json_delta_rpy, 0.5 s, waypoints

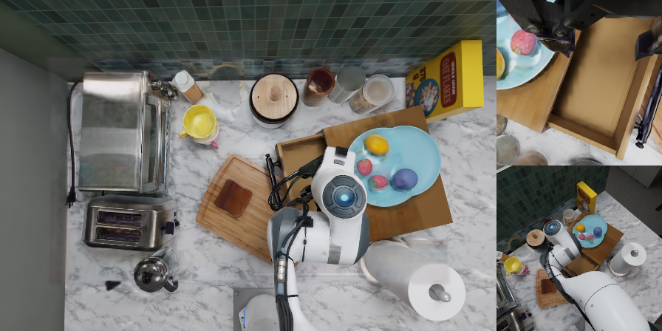R 492 -166 233, 6 -14 -99, -52 84 -15, 73. Camera 507 31 1070, 4 2 -100, -1 -100 -2

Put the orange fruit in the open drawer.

{"arm": {"position": {"x": 86.2, "y": -176.7, "z": 7.9}, "rotation": {"roll": 6.9, "pitch": 3.3, "yaw": 25.0}, "grip": 0.88}}
